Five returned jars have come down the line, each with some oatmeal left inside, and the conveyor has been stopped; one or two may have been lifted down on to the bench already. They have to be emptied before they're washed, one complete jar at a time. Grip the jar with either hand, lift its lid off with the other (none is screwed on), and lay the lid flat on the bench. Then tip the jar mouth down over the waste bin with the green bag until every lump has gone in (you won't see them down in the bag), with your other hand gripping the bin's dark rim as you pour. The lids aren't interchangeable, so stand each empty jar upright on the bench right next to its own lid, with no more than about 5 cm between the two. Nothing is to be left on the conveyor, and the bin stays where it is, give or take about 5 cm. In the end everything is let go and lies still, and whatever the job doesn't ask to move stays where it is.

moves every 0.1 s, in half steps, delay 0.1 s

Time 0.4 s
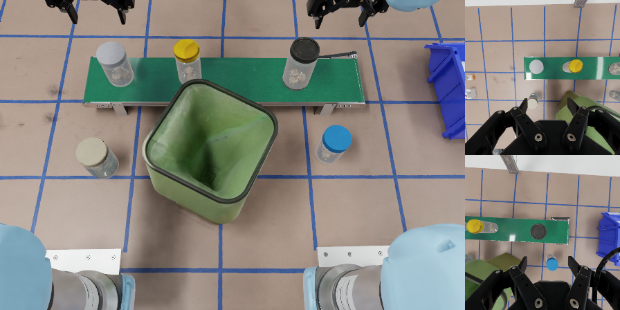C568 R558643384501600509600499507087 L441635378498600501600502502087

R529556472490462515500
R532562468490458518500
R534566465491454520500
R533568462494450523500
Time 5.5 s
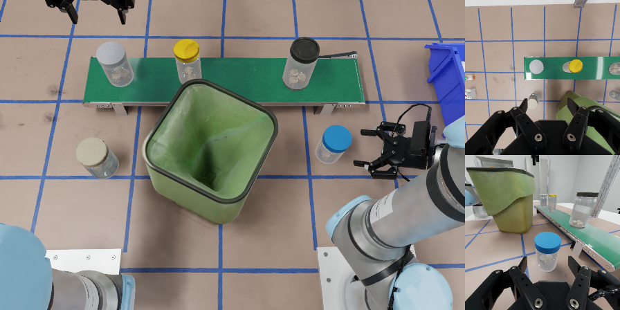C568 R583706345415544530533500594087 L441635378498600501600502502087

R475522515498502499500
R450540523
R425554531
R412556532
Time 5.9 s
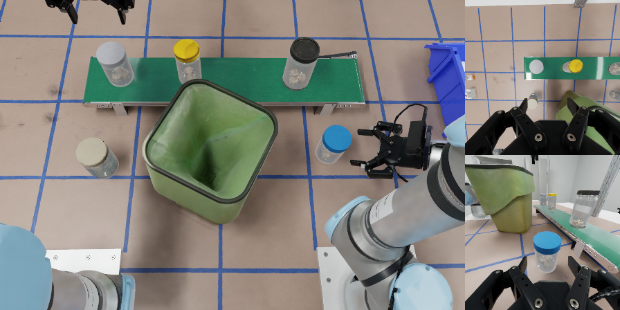C568 R580709346416544531534500594087 L441635378498600501600502502087

R420548527
R440532519
R462520510
R479510505
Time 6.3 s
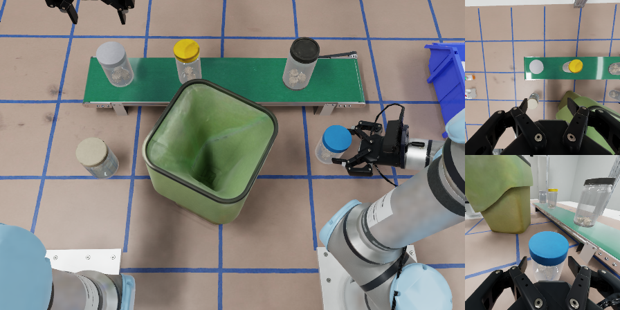C568 R571714350416544531534500594087 L441635378498600501600502502087

R489504502
R494502501
hold
hold
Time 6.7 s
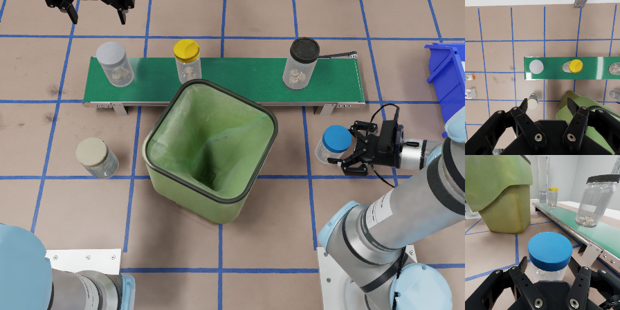C568 R569715350416544531534500594087 L441635378498600501600502502087

hold
hold
L508504503500504500500
L532512513501516498500
L569528526501532496500
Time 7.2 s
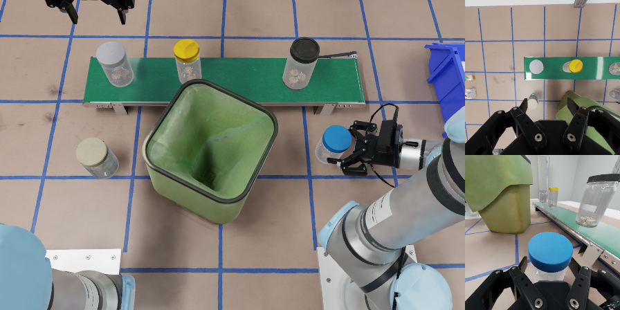C568 R569715350416544531534500594087 L441636378498600501600502501087

L617548538502554494500
L669568547502576490500
L720588548504596488500
L684574537504580491500
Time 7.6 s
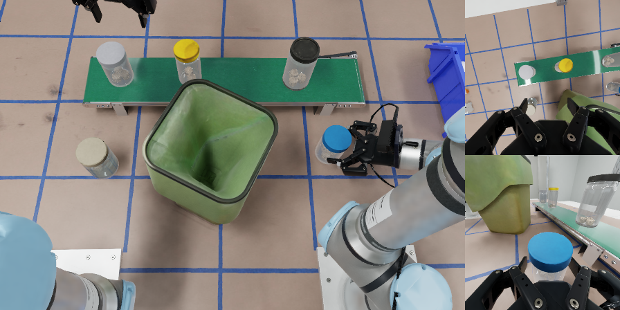C568 R569715350416544531534500594087 L453641382500600502598500482087

L718590527505592489500
L752606509506604487500
L707588503504584491500
L747606484505598489500
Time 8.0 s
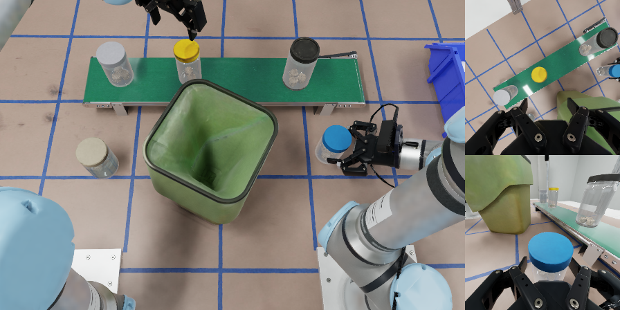C568 R569715350416544530534500594087 L479651386506600503584496446087

L685578482504574491500
L727598460505590489500
L763618434507604486500
L719598440506586487500
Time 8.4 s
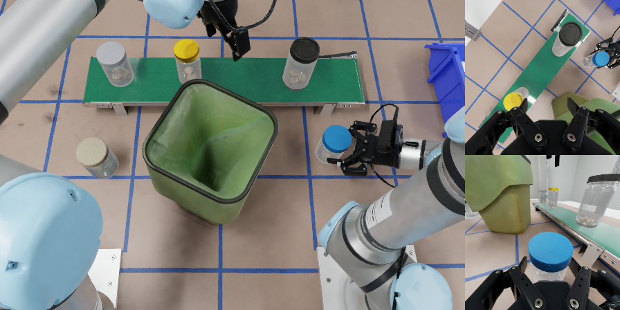C568 R569715350416544531534500594087 L505663384511599501559495420087

L746616412507598486500
L680586430505572489500
L701600403506582487500
L714610381506588487500
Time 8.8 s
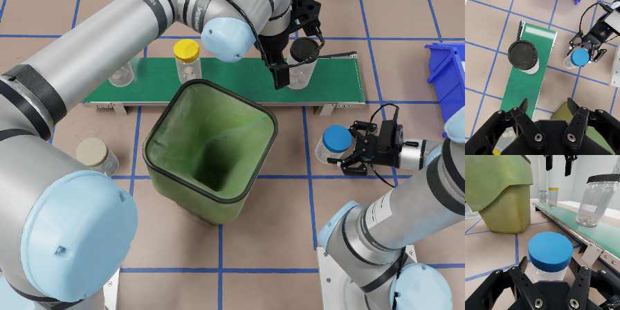C568 R569715350416544531534500594087 L532675375516599499525495403087

L672590400505572489500
L676596383505574489500
L663592382506570487500
L647584386505566489500
